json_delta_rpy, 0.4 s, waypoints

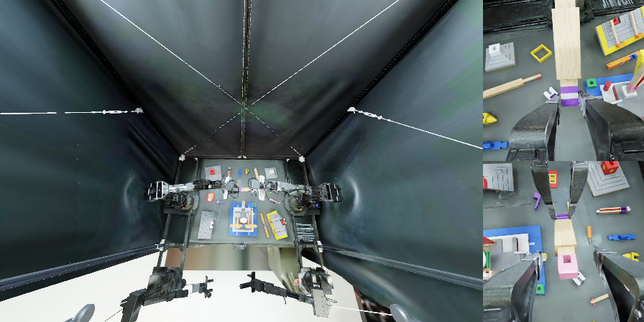R 46 -54 321, 11 70 -70, 99 -9 7, 51. L 55 25 251, -4 -86 -51, -100 8 -5, 18. Camera -180 15 1234, 43 -1 -90, 1 -100 1

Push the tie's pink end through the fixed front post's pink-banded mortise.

{"right": {"position": {"x": 3.0, "y": 30.5, "z": -33.4}, "rotation": {"roll": 1.7, "pitch": 1.0, "yaw": 0.7}, "grip": 0.80}, "left": {"position": {"x": 0.2, "y": -0.3, "z": 2.4}, "rotation": {"roll": -0.4, "pitch": 0.1, "yaw": 0.1}, "grip": 0.05}}
